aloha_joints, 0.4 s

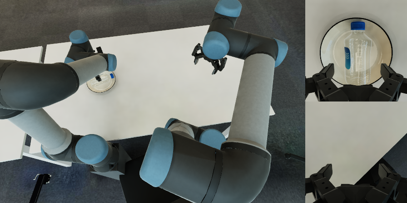R joints -204 -116 117 -89 -90 17, 326 -252 311, -3 1 -100, -66 -75 1, 85. L joints -188 -82 123 -131 -90 60, 469 314 98, -1 -1 -100, -93 -37 1, 85. Camera -165 -5 954, 45 0 -89, -4 -100 -2
[-3.289, -1.426, 2.147, -2.289, -1.579, 1.044, 1.00, -3.569, -2.027, 2.040, -1.555, -1.573, 0.302, 1.00]

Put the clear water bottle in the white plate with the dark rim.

[-3.289, -1.495, 2.100, -2.175, -1.579, 1.044, 1.00, -3.569, -2.027, 2.040, -1.555, -1.573, 0.302, 1.00]
